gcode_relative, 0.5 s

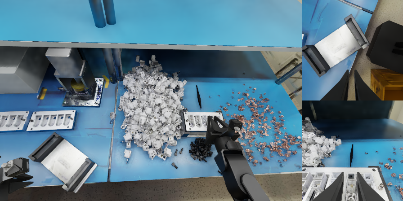R 624 -358 72, 97 -4 -24, -4 -100 -1, 21. L 452 205 133, 11 -32 -94, -94 -34 0, 9. Camera 432 -68 553, 50 -10 -86, -7 -99 8

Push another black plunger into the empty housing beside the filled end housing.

T1 G91 G1 X6.8 Y1.3 Z2.4 A0.3 B17.1 C0.0 S22.0
